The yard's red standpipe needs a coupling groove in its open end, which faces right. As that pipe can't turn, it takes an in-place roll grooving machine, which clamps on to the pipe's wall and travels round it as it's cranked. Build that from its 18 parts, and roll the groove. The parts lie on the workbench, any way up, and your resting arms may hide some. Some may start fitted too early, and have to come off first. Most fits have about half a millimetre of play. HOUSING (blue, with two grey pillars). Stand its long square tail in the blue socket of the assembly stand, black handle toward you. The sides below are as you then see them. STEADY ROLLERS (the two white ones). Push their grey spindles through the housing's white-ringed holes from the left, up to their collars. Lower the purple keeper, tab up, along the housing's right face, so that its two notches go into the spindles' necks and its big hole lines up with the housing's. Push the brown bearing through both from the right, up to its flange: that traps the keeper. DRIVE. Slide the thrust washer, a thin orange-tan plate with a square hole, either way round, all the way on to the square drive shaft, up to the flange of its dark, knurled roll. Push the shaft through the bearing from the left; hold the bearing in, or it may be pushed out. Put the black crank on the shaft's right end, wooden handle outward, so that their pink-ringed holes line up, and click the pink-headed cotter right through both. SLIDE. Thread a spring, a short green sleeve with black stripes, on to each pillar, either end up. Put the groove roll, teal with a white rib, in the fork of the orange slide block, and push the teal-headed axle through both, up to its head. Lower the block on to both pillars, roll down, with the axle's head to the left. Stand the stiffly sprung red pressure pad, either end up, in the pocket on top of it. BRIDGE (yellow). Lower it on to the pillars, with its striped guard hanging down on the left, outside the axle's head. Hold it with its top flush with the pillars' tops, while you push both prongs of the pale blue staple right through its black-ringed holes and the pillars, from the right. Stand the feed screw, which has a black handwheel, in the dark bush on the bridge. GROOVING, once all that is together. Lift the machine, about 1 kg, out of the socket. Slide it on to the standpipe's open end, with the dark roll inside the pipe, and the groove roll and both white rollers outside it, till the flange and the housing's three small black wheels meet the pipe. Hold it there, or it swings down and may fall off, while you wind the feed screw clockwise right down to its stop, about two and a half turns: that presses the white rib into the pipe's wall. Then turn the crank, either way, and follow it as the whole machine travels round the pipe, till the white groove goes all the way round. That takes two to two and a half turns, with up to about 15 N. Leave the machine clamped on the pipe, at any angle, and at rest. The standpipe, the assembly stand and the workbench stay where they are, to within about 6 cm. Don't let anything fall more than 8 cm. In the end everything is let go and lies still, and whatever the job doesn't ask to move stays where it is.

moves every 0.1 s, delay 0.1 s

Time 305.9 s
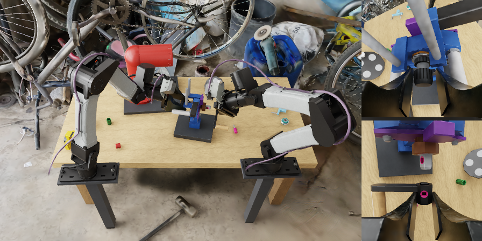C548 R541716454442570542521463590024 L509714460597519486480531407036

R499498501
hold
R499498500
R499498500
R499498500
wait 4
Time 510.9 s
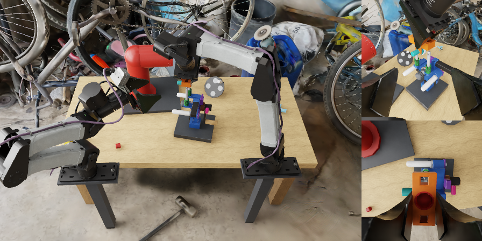C548 R509682463512576564598500482032 L480673440583480552553500415086

R502502498
R501502499
R501502499
hold
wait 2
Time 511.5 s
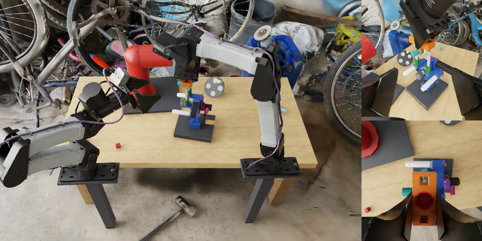C548 R509682462513576564598499482032 L480673440583480552553500415086

hold
R499502500
R498505501500500502490
R499507501
R499508500500500501490
R496500501501500503490
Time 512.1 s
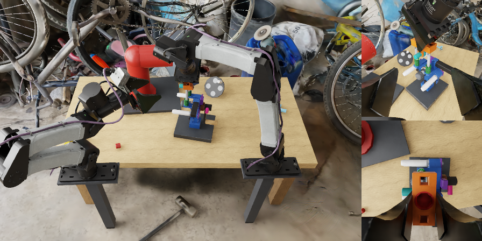C548 R510686462515576563598496482032 L480673440583480552553500415086

R497497501501500503490
R498497501
R498497501
R498497501
R498497501
R498497501
R499497501
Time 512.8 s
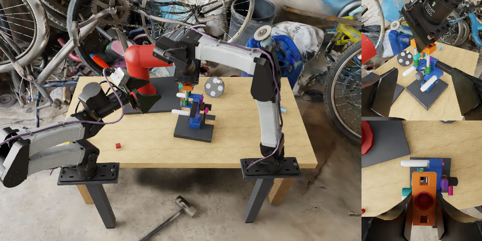C548 R510686462515576563598496482032 L480673440583480552553500415086

R499497500
R499498500
R499498500
R499498500
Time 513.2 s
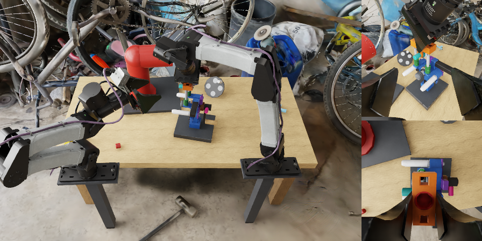C548 R510686462514576564598497482032 L480673440583480552553499415086

R499498500
R499498500
R499498500
R500498500
R500498500
R498499501
R497501502500500502490
R498503502
R499505501
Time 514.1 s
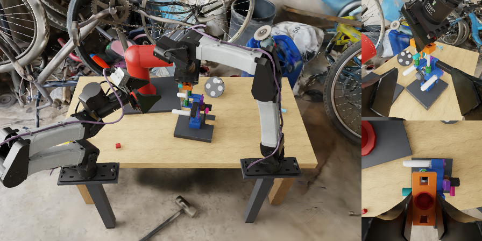C548 R509686462513576564598498482032 L480673440583480552553499415086

R501504500
R500502500
hold
hold
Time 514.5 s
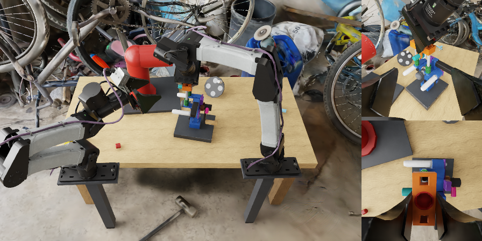C548 R509686462513576564598499482032 L480673440583480552553499415086

hold
R500502501
R500504502
R500504501
R501503500
hold
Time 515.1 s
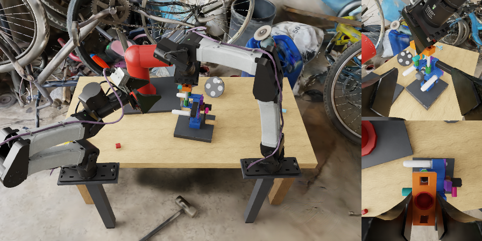C548 R509687462512576564598499482032 L480673440583480552553499415086

hold
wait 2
R499503501501500499490
R497505501
R497509500
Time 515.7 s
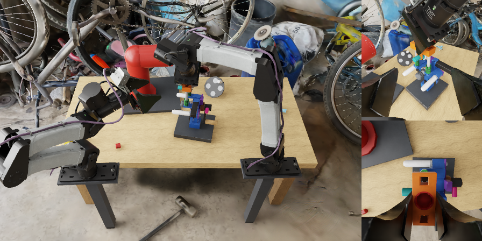C548 R509688462512576564598499482032 L480673440583480552553499415086

R498513501499500499490
R497515501
R496515501499500501490
R496514502
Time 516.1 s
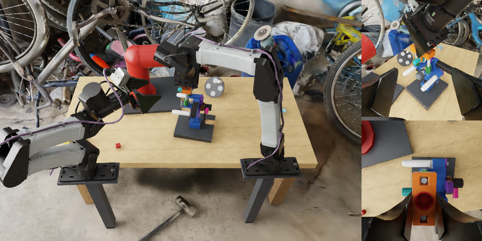C548 R509692462512576564598499482032 L480673440583480552553499415086

R496514502500500502490
R497512501501500502490
R498512500502499501490
R499511500501500500490
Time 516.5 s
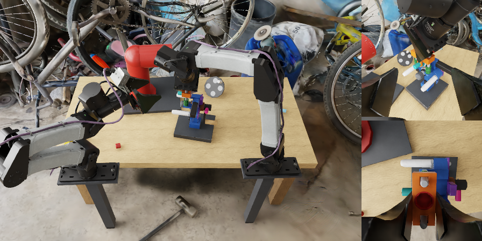C548 R509696462512576564598500482032 L480673440583480552553499415086

R500511500500500498490
R501513499499500497490
R502515498498500497490
R501513498498500497490
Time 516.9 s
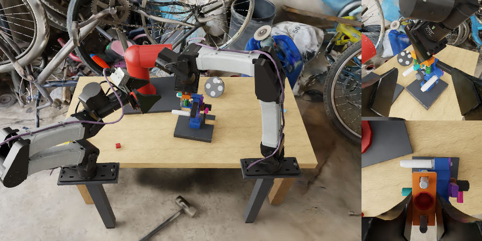C548 R509697462512576564598500482032 L480673440583480552553499415086

R500510499498500498490
R500508499
R500508499
R501508499
R501508499
R501508499
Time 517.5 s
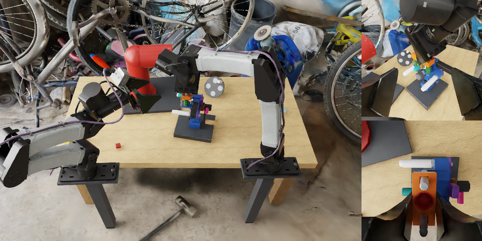C548 R509698462512576564598500482032 L480673440583480552553499415086

R501507498
R501506498
R501506499
R501505499
R501505499
R500505498
R500504498
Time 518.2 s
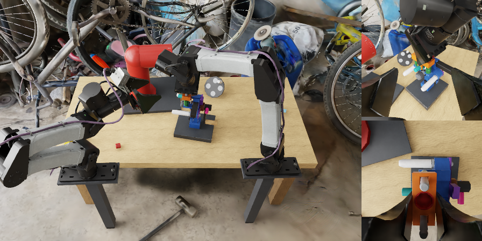C548 R509699462512576563598499482032 L480673440583480552553499415086

R501502499
hold
hold
R500500500500500499524
R500500500500500499524
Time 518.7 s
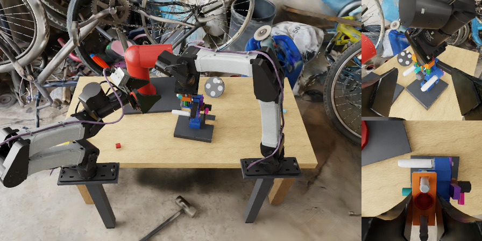C548 R509699462512577563598499482033 L480673440583480552553499415086

R500500500500500499522
R501498501
R501497501
R501497501
